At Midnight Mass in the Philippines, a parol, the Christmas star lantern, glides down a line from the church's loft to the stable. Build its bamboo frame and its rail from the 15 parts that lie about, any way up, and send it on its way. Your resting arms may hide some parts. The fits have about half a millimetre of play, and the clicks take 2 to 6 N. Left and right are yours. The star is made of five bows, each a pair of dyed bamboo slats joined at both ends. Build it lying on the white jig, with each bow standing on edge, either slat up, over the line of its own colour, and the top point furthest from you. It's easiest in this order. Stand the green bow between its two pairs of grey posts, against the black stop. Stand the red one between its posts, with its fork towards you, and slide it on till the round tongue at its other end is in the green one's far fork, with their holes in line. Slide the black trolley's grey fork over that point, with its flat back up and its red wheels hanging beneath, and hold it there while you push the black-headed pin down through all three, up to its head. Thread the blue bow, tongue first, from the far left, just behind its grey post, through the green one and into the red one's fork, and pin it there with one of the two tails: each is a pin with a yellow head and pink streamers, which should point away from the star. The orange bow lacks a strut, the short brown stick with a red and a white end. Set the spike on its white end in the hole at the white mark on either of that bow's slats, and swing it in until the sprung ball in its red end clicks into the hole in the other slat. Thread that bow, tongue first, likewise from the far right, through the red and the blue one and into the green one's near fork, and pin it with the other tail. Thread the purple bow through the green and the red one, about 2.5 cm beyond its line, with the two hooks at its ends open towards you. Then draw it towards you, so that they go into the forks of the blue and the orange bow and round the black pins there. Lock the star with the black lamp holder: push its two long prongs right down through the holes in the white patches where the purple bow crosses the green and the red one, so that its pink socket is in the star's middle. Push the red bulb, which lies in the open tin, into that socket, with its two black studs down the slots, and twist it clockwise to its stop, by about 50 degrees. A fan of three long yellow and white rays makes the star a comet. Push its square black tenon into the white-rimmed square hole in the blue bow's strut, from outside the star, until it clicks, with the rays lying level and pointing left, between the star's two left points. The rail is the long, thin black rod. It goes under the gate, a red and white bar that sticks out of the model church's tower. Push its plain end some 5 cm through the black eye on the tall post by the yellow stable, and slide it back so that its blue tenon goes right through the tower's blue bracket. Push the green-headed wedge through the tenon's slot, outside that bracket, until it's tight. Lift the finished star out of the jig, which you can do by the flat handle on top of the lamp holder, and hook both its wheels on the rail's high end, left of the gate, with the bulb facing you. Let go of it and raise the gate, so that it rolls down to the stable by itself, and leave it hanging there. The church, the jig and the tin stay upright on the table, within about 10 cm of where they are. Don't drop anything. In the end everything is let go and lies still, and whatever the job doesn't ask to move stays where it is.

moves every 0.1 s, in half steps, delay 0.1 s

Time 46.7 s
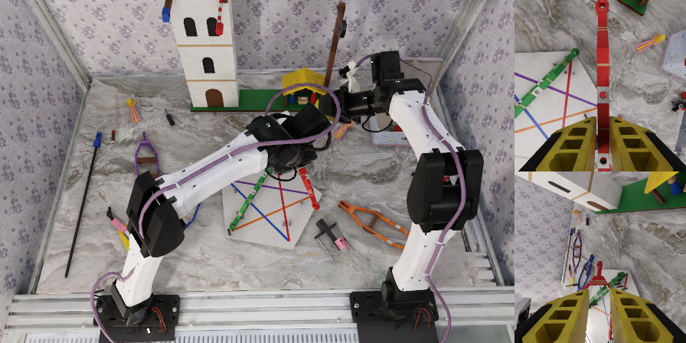C561 R530690396419554523558578523018 L516698365518589541592471524010

L466544445495516545491
L462540450497516544491
L460540453497514544491
L461544457497514541491
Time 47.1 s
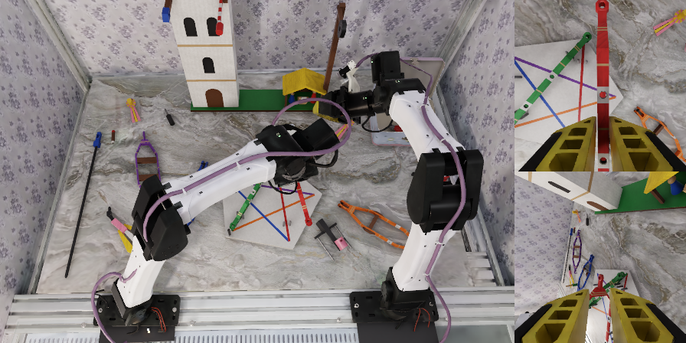C561 R530690396419554523558578523018 L515701358509592539597482519010

L463548463496512539491
L463552469497512535491
L467546479499510531491
L471542483499508525491
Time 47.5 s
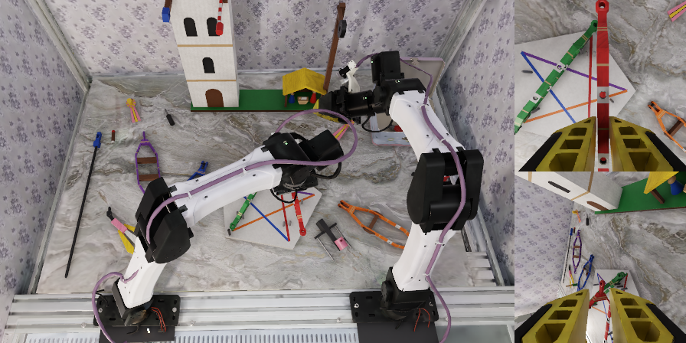C561 R530690396419554523558578523018 L513705354502593537598492516010

L478534488501508521491
L479538489499506520491
L483540491501506518491
L485538492502506517491
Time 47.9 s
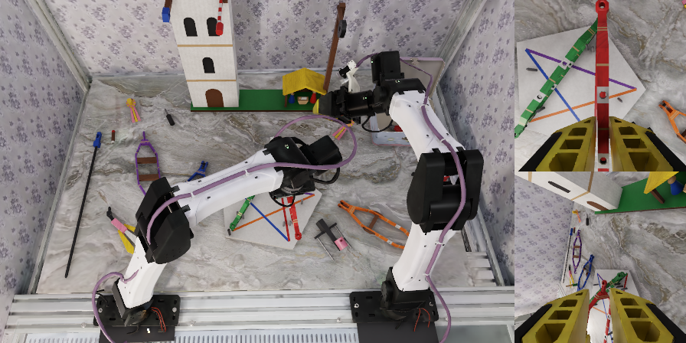C561 R530690396419554523558578523018 L512707353499593536599495516010

L485538492502506517491
L489532494502506514491
L493524495504506513491
L494522497505506512491
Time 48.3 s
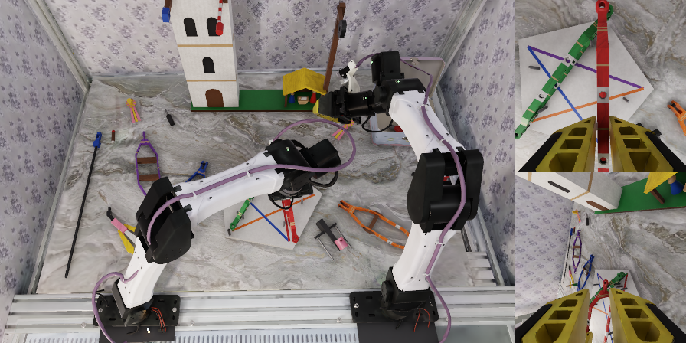C561 R530690396419554523558578523018 L510709353497594535599497516010

L494522497505506512491
L493522495504506513491
L494518497504506510491
L494510500501504507491
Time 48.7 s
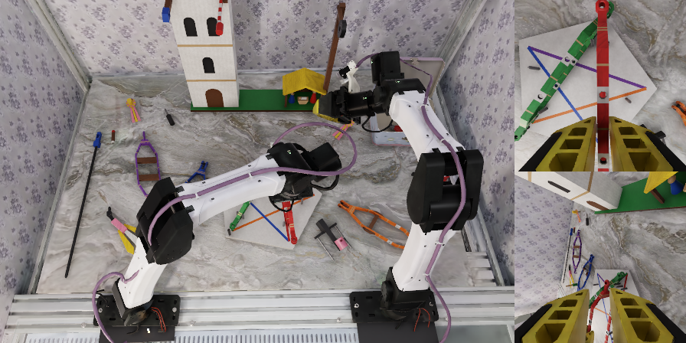C561 R530690396419554523558578523018 L510712352495593536599500514010

L496504501
hold
hold
hold
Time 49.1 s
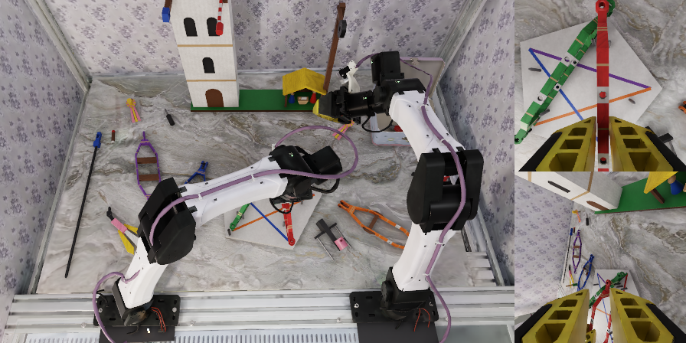C561 R530690396419554523558578523018 L510713352494593537599502513010

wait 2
L500500500
L503502500500500497491
L504502499
L503506497500502497491
L503506497
L503504497
L503500497
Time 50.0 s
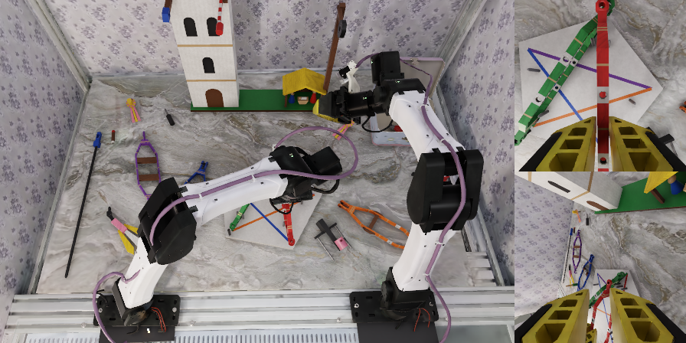C561 R530690396419554523558578523018 L510713352494593537599502512010

L503500497
L502500496
L502500496
L502500496
L503496497
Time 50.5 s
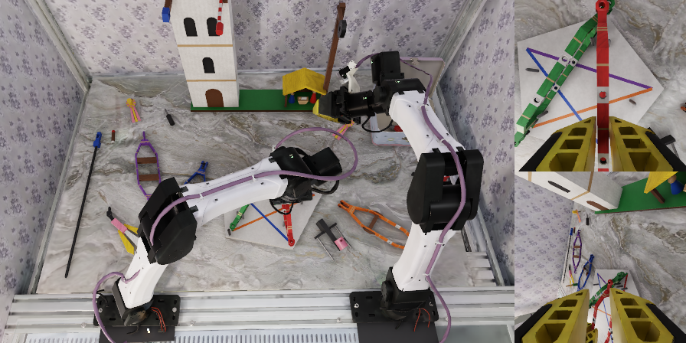C561 R530690395419554523558578523018 L510714352494593537599502512010

L502496496
L500496497
L500496497
L500494497
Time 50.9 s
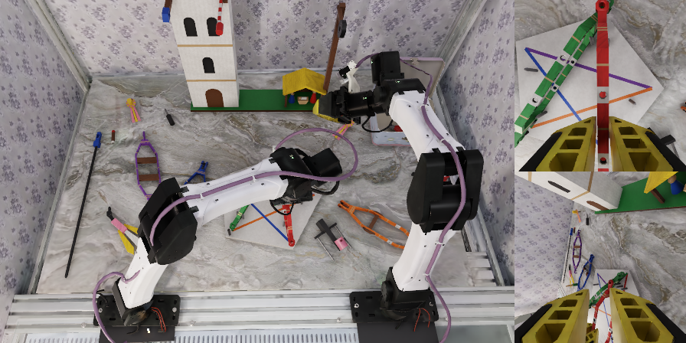C561 R530690395419554523558578523018 L510714352494593537599502512010

L500494497
L501496499
L501500499499500496491
L501502499
L501504499
L500506500
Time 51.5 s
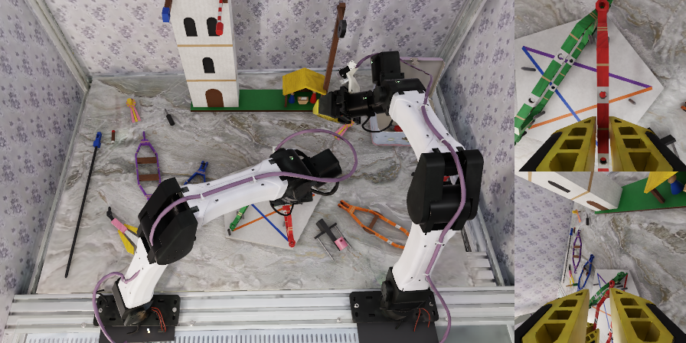C561 R530690395419554523558578523018 L510715352495593537599501512010

L500510500
L500512500
L499512501
L499514501
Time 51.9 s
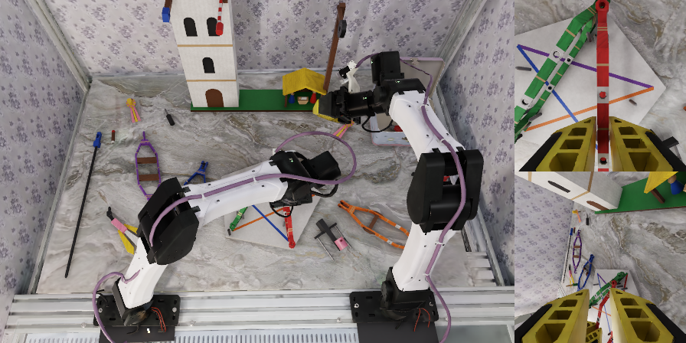C561 R530690395419554523558578523018 L510717352496593537599500511010

L499520501
L500524500
L499526499
L497522497
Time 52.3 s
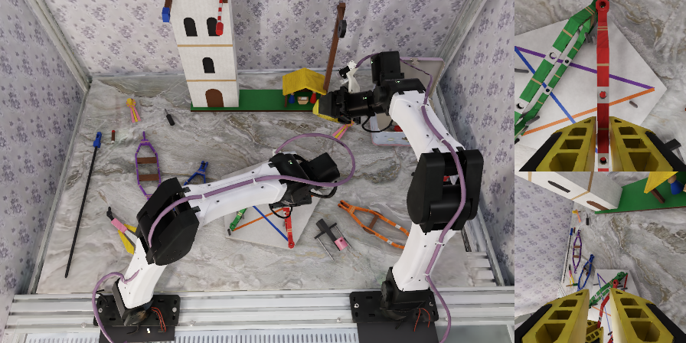C561 R530690395419554523558578523018 L511719352496592538600500510010

L497518497
L497516497496496501491
L497514497496496501491
L496514498496496501491
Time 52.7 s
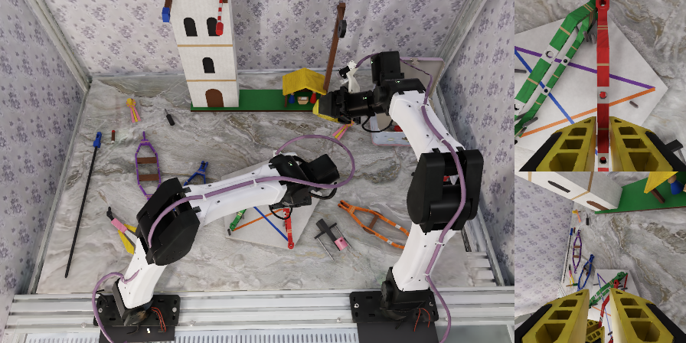C561 R530690395419554523558578523018 L511719352496592538600500510010

L496514498496496501491
L497514497496496501491
L497514497497496500491
L497514497497496500491
L497514497497496500491
L496512498
L497510500
L497508500
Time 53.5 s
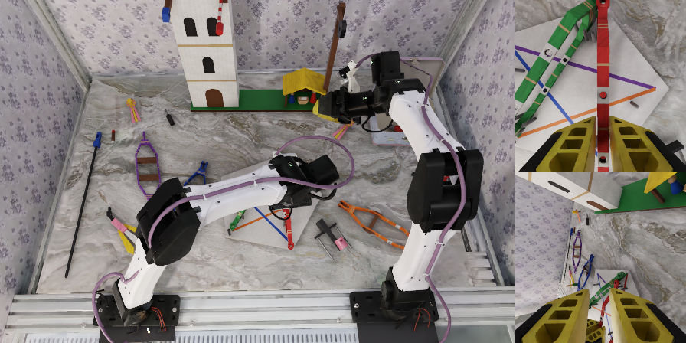C561 R530690395419554523558578523018 L511720352497592538599500510010

L499508499
L499506499
L499506499
L499506499
L499506499
L500506500
L500506500
L500506500
L500506500
L500506500
L499504499
L499504499
L499502499
L497502500497498500491
hold
L499500499
L499498499
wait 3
L501498499
hold
L501504499
L501508499
L500508497
L499508499
L499508499
L497508497
L497508497
L497508497
L497508497
L497508497
L497508497
L497508497
L497508497
L497508497
L497508497
L497500497
L497492497
L499484499
L500478500
L500470500
L500462500
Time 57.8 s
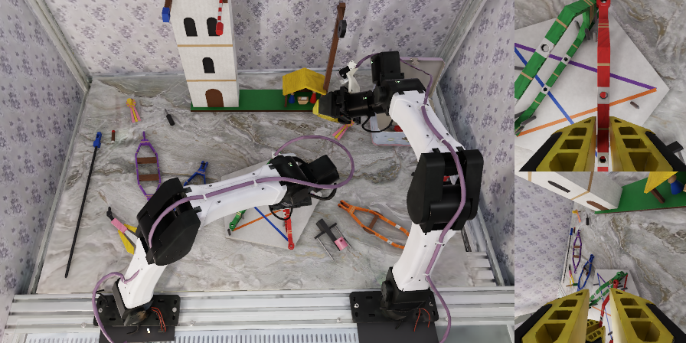C561 R530690395419554523558578523018 L510720352496593537599499514010

L503454500
L503444503503506500491
L502436509506508500491
L501432510507508502491
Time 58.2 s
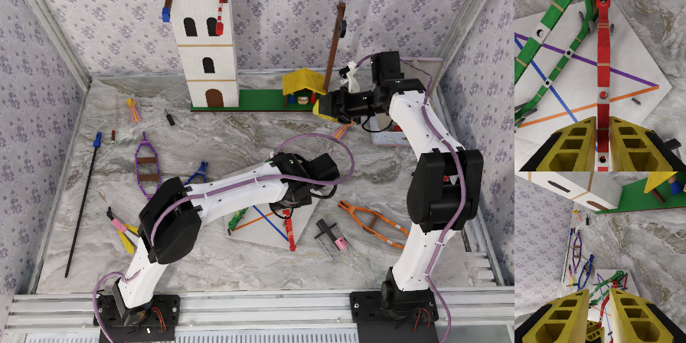C561 R530690395419554523558578523018 L510719350495594533599500516010

L502440511508510500491
L502448511508510500491
L502454511508510500491
L502456511508510500491
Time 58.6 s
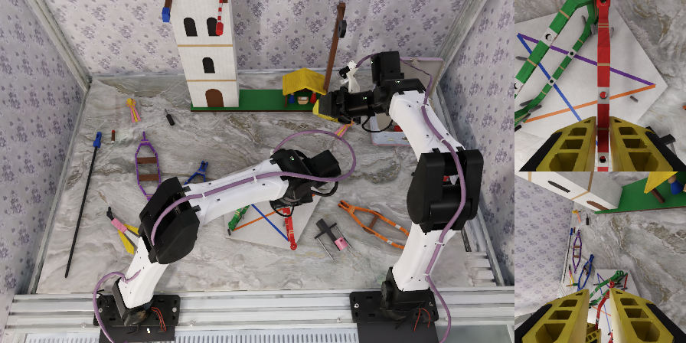C561 R530690395419554523558578523018 L510717350495594533599500517010

L502456511508510500491
L502456511508510500491
L502462511508510500491
L502470511508510500491
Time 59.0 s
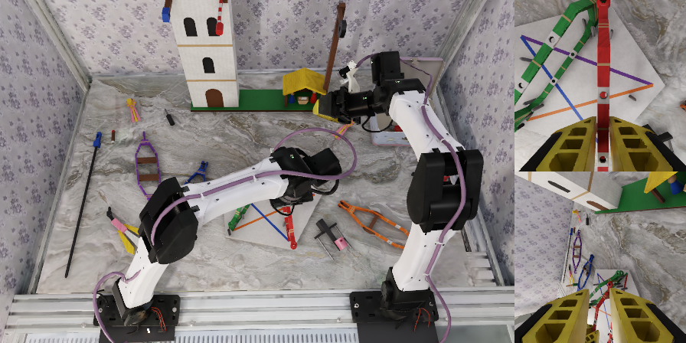C561 R530690395419554523558578523018 L511714351495594533599500515010

L500478511508508500491
L497482508506504500491
L498484507507502499491
L498484504
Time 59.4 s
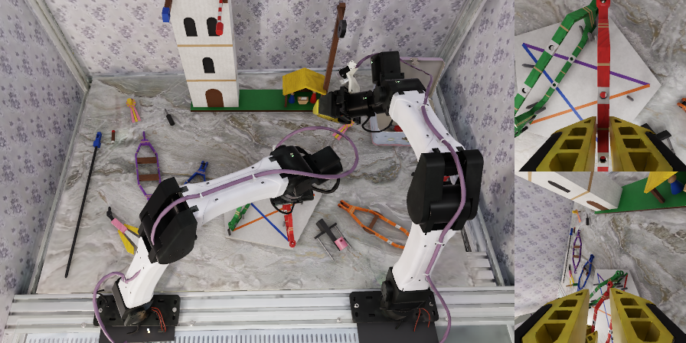C561 R530690395419554523558578523018 L511713351495594535599501512010

L500486503
L500488503
L500494500
hold
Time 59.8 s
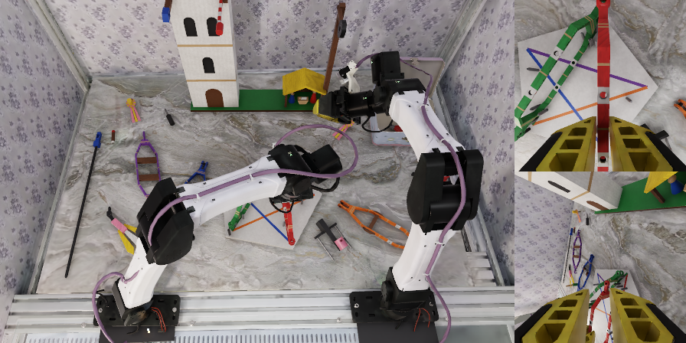C561 R530690395419554523558578523018 L510711352496593537599500512010

L501504499
L500506500
L499506499
L499506499
L497506497
L499506499
L499506499
hold
